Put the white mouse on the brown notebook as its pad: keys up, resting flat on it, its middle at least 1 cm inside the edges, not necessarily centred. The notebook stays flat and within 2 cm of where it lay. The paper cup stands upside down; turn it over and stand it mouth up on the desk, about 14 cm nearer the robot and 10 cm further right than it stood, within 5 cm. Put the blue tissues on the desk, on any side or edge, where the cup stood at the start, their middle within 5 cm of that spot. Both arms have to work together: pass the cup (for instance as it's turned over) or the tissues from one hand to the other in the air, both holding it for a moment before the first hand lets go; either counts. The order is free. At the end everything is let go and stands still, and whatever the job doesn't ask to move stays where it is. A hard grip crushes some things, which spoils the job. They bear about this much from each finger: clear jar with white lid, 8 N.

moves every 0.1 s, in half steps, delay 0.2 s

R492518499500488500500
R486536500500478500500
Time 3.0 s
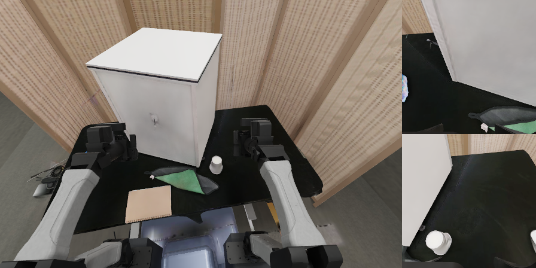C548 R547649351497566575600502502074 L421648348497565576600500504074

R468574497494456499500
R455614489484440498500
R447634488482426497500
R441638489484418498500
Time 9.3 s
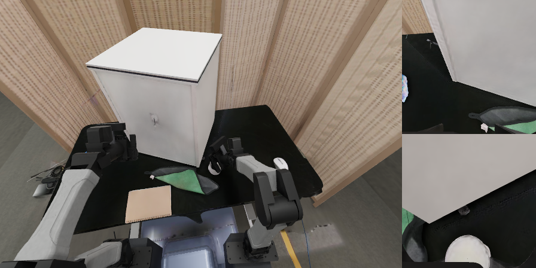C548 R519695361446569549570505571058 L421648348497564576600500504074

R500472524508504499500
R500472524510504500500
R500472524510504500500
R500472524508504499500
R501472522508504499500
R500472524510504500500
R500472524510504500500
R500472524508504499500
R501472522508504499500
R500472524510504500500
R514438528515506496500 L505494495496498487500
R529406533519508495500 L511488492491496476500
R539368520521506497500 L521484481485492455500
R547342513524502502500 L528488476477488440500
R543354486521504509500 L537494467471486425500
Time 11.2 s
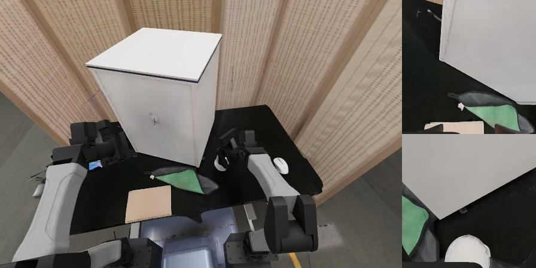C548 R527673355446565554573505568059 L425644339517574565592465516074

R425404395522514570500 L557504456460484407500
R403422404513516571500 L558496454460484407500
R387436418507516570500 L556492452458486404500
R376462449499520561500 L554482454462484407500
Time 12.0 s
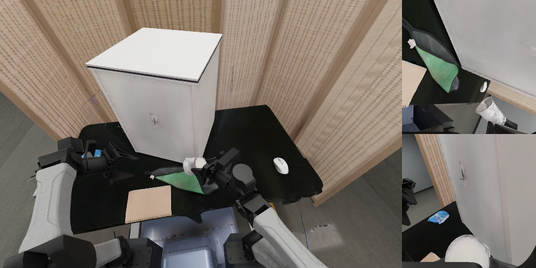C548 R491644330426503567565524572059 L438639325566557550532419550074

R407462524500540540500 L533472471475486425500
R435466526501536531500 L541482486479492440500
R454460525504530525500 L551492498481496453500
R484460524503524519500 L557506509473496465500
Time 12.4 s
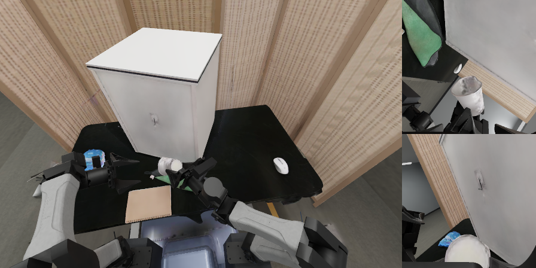C548 R469643328432487572565536567059 L444636320579536550499419558074

R497464520502518512500 L557518513462494474500
R506480511499512508500 L532522513457492477500
R506492503497506506500 L513528510458490483500
R502492500499502506500 L501522506469492489500
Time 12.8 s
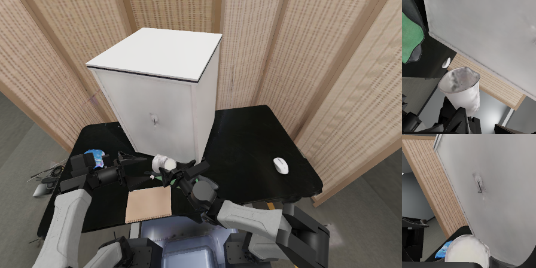C548 R465642330439484578568539562059 L452634322582525551492416554074

R502492500499502506500 L499512504481496493500
R502492500499502506500 L500512502487498494500
R502492500499502506500 L500512502486498496500
R502492500499502506500 L500512502488498496500
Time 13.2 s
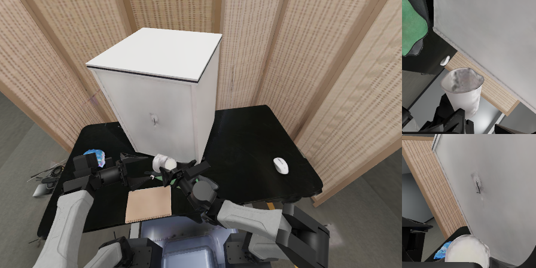C548 R465642330440484578569540561059 L453635323582526551487422561074

R502492500499502506500 L500512502488498496500
R502492500499504506500 L500512502490498496500
R502494500 L500512502490498496500
L500512502490498496500
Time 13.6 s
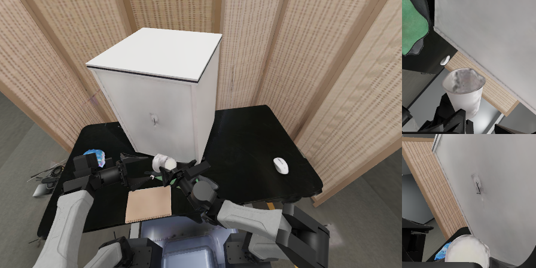C548 R465642330440483578568541561059 L453635323582526551486423562074

L500512502490498496500
L500512502490498496500
L500512502490498496500
L500514502490500496500
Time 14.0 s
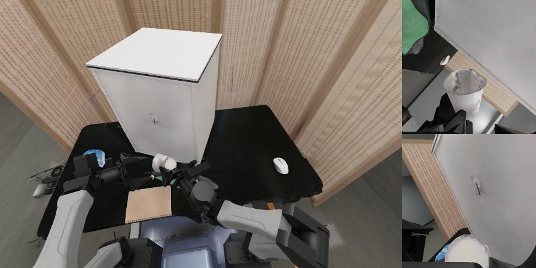C548 R465642330441483579568541560059 L453635323582526551486423563074

L500514502492500497500
L500512502492500497500
L502532502481498495500
L501550504471496493500
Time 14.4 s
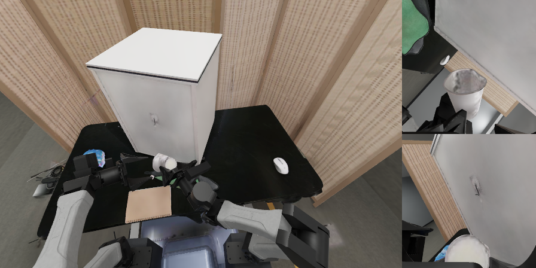C548 R465641330442482579569542560059 L453635323582526551486424563074

L501548504471496493500
L502546502473496494500
L502518500490500496500
L503496496502502500500
L503496496
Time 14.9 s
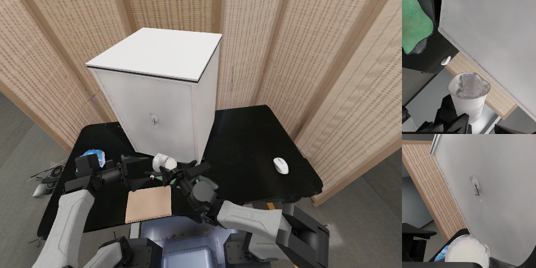C548 R465641330442482579569542560059 L453637323582528550484427566074

L503498496
L503496496
L503496496
L502496498
L502498498
hold
L503498496
L503498496
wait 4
L519514505496500497500
L536532514490500496500
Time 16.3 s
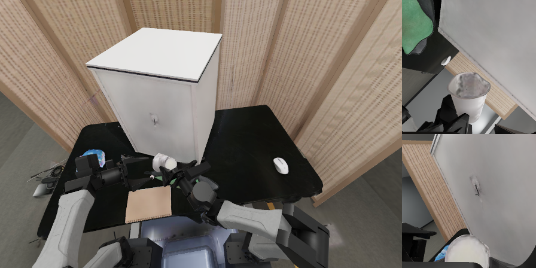C548 R465641330442482579569542560059 L453637323582528550485426566074

L549546522481496493500
L550560530467492491500
L545558537467488493500
L540556543468486495500
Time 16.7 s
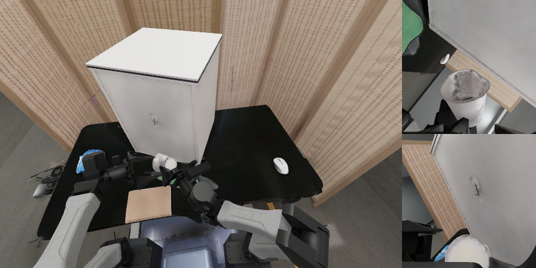C548 R465641330442482579569542560059 L460637325584524549489420559074

L534560542468486495500
L530560539470486497500
L516554529474488498500
L505546519476488498500
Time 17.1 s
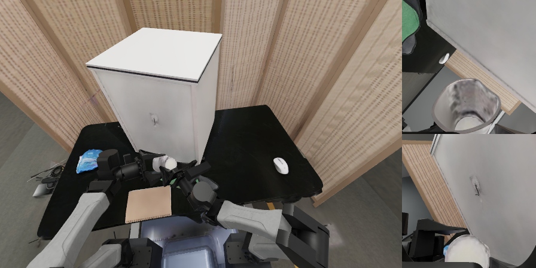C548 R465641330442482579569542560059 L468639329584525548487423562074

L496526512486492500500
L495508505495494503500
L495508503498496502495
L495506505500496502495
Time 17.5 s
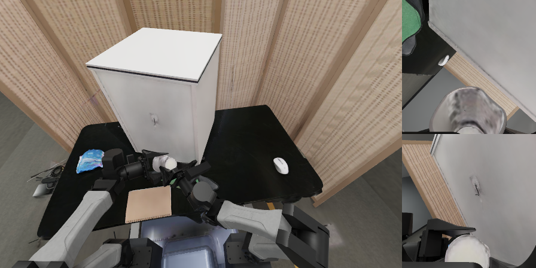C548 R465641330442482579569542560059 L469641331583526549485426565074

L495504505500496502495
L497504504500498502495
L497504504500498500495
L497504504500498500495
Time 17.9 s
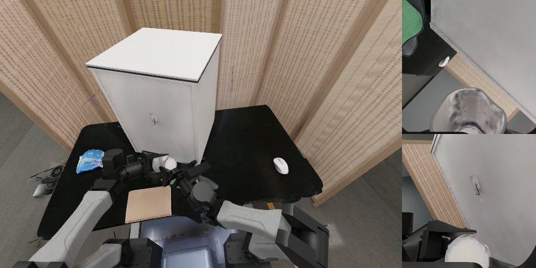C548 R465642330442483579568542560059 L469641331583527550485426566067

L495506503498498500495
L495506503498498500495
L498504502498498500509
L498504502
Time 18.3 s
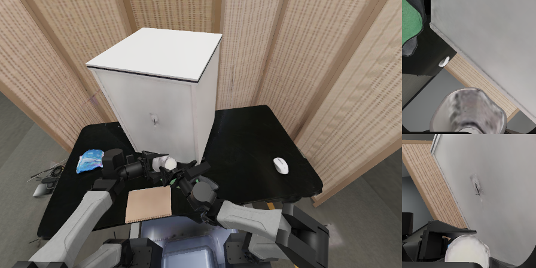C548 R465642330442483579568542560059 L469641331583527550485426565065

L498506502
L498506502
L498506502
L497506504
L497506504
L497506504
L498506502
L498506502
L498506502
L498506502
L498506502
R500498500500498500516 L498506502
R500498500500498500516 L500506500
R500498500500500500508 L500506500
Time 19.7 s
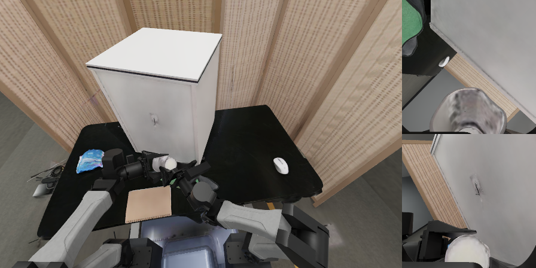C548 R465642330442483579568542560063 L469641331582527550485426565066

L500506500
L498506502
L498506502
L500506500
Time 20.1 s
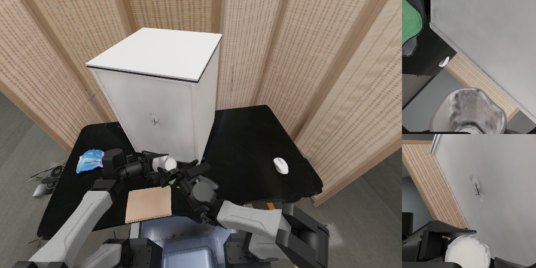C548 R465642330442483579568542560075 L469641331582527550485426565066

L500506500
R518504489498500498500 L500506500
R538510478497502495500 L500506500
R567510470497502495500 L498506502
R588524467495502493500 L498506500
R597516487487502490500 L511516496509502507500
R604496510483502491500 L522526489518504515500
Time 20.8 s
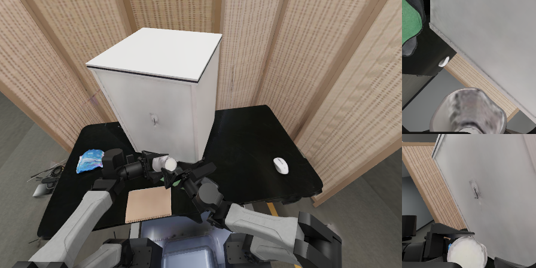C548 R472639327442483579569542559075 L469641331582527550485426565066

R618488524479502491500 L541534484535508526500
R621482527475498490500 L558538479549512534500
R623480529476494486500 L566540480561514540500
R615488528474488484500 L567546484566514545500
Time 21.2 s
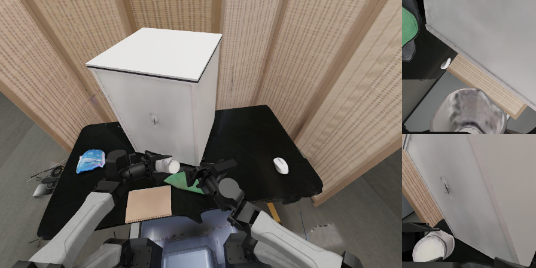C548 R494643330449502586579540546075 L474642330583526550493418556066

R608496523472482482500 L567552488568514547500
R606502522471480479500 L568556490569514549500
R606502524471478477500 L567552496573512550500
R609500529473478478500 L569546500576510548500
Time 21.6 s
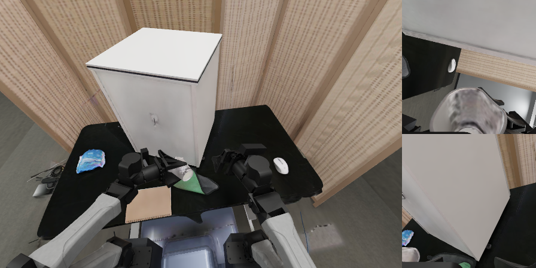C548 R522642338460524588587540529075 L487645325584524549514404523066

R616502536477480476500 L566544504578510548500
R623506541480482475500 L564546506580510549500
R635522543474486470500 L558558507579510551500
R649536545471492465500 L556566507579510551500
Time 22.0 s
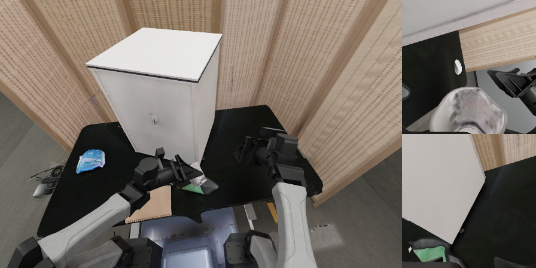C548 R544644343463549579591538519075 L500651320585523547535408483066

R651552542469494463500 L550580506577512552500
R654566536465496462500 L546594505574512556500
R655582530459498461500 L542602506574512556500
R656592526457500461500 L540602504576514556500
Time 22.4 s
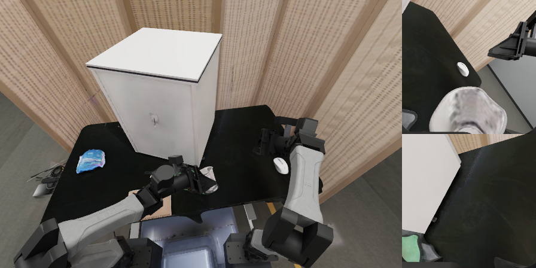C548 R566649350469568566595530512075 L511658319585521548548431445066

R655602518453502462500 L541586508577514554500
R656604512449504464500 L545568511577512550500
R648598509451506466500 L540546514567510539500
R639594505455506467500 L536524518556506531500
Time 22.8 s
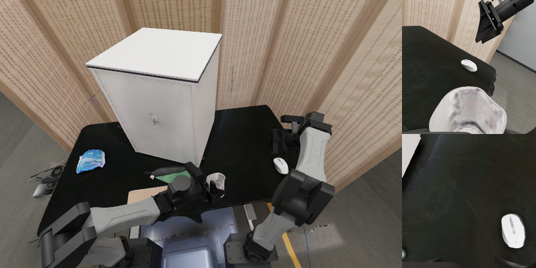C548 R589662355482586548598517506075 L520669318585522548552469421066

R610586509466504472500 L523506520537502520500
R587582515477504476500 L518494517523500510500
R542590504481502489500 L506496511511500506500
R511598496482502497500 L499506504505502507500
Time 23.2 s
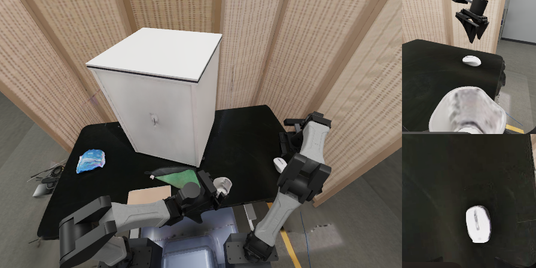C548 R608675359496595530600504501075 L524675318584522549551496414066

R494580485483500503500 L502506502
R490566476483500507500 L502506500
R491540480489500506500 L502506500
R492524485493498505500 L502506500
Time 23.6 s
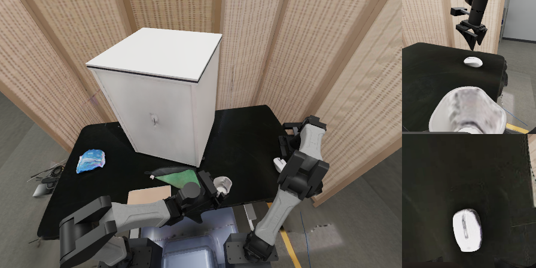C548 R612683360500596527600500500075 L524674319584522549551499414066

R490526484493498505500 L502506500
R492526485493498505500 L502506500
R492526485493498503500 L502506500
R492524487493498503500 L502506500
R492522487493498503500 L504504501
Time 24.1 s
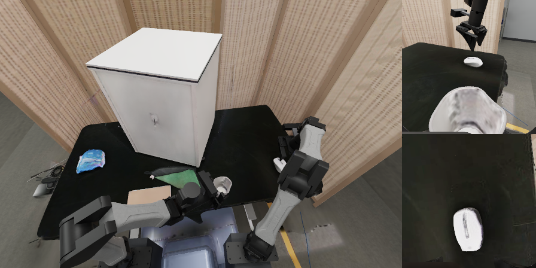C548 R611684360500596527600500500075 L524674319584522549550499414066

R492520487493498503500 L504502503
R492520487493498503500 L504500503
R494520487493498503500 L504500503
R494520487493498503500 L504498503
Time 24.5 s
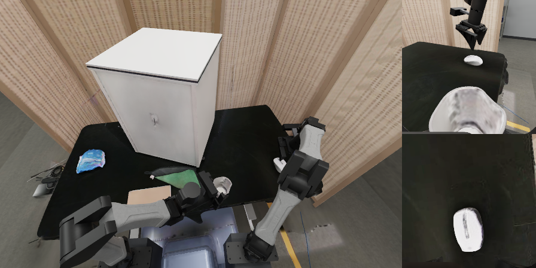C548 R611684360500596526600500500075 L524675319584523549550500414066

R494520487493498503500 L504498503
R494520487493498503500 L504498503
R494520487493498503500 L506498503
R492520487493498503500 L504498503
R495514491 L506498503
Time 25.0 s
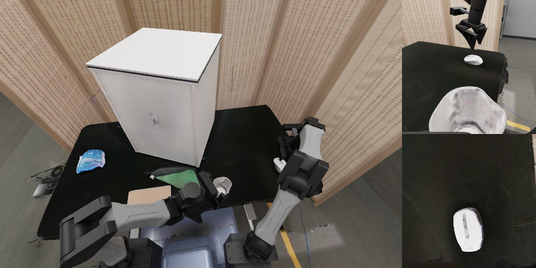C548 R611684360499597526600500500075 L523675319584524549550501414066

R499508496 L506498503
R500504498 L504498503
R498504498 L506498503
R498504500 L506498503
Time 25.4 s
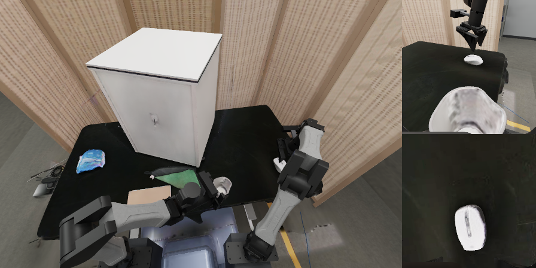C548 R610686358498597524600502501075 L523675319584524549550501414066

R498504498 L506498503
R498504498 L506498503
R500504498 L506498503
R498504498 L504498503
R498504498
R498504498
R498504498
R497524506501490504500
R494544515503478507500
R494560523503470507500
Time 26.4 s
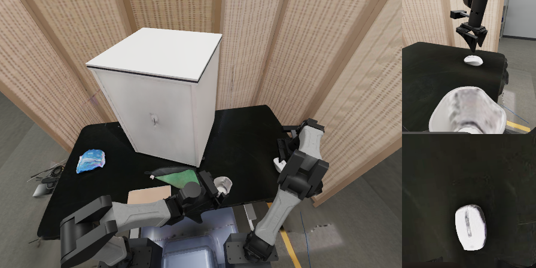C548 R610686358498597524600502501075 L524675319584523549550501414066

R492574525501466508500
R489586521497478508500
R485590516497488508500
R482580513497496508500
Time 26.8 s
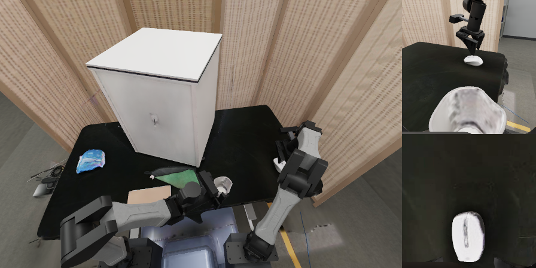C548 R612692361496596526599500513075 L524675319584523549550501413066

R482570511495498507500
R483550507497498508500
R485536506497500508500
R493520503497500504500
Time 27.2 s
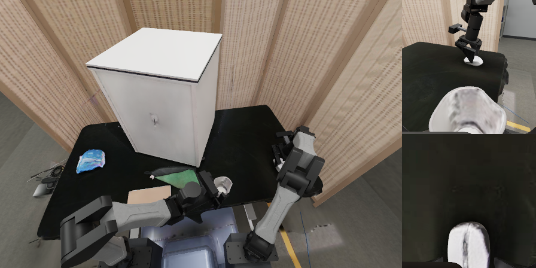C548 R611702363495597525599501516075 L524675319584523549550501413066

R503510505498500502500
R503510505
R503510505
R505510507
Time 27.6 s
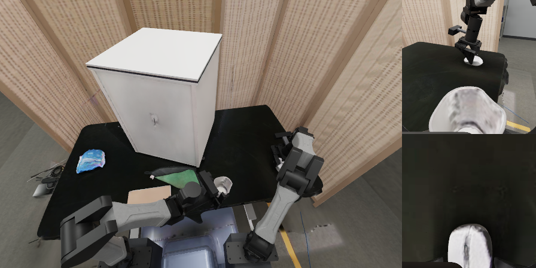C548 R611703363495597524599501517075 L524675319584523549550501414066

R503508509
R503508509
R505508507
R505508507
R505508507
R503508509
R503508509
R505506507
R505502509
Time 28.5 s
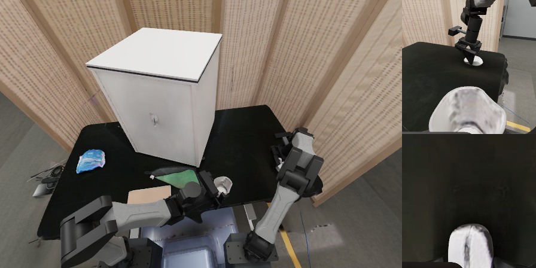C548 R611704363494597524599502517075 L524675319584523549550501413066

R505500509
R505500509
R505500509500500498495
R505500509500500498495
R505500509500500498495
R505500509502500498495
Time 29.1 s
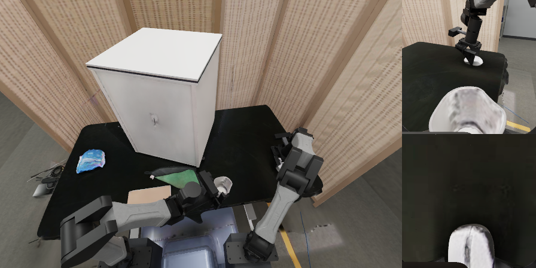C548 R611704363494597523599502517069 L524675319584523549550501413066

R505500509502500500495
R503500509502500500495
R503500509502500500495
R503500509502500500495
